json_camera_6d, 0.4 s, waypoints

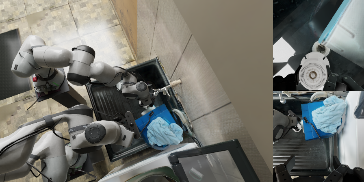R -45 207 933, 27 20 94, 37 88 -29, 88. L 68 87 1492, 11 34 94, -35 89 -28, 56. Camera 2134, 0 -31 -95
{"right": {"position": [-0.045, 0.207, 0.933], "rotation": [0.890, -0.424, -0.167, 0.367, 0.884, -0.290], "gripper": 0.088}, "left": {"position": [0.068, 0.087, 1.492], "rotation": [0.933, 0.293, -0.210, -0.345, 0.895, -0.283], "gripper": 0.056}}

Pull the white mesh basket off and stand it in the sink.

{"right": {"position": [-0.045, 0.207, 0.933], "rotation": [0.889, -0.425, -0.168, 0.367, 0.884, -0.291], "gripper": 0.087}, "left": {"position": [0.071, 0.097, 1.508], "rotation": [0.931, 0.284, -0.229, -0.345, 0.892, -0.294], "gripper": 0.017}}
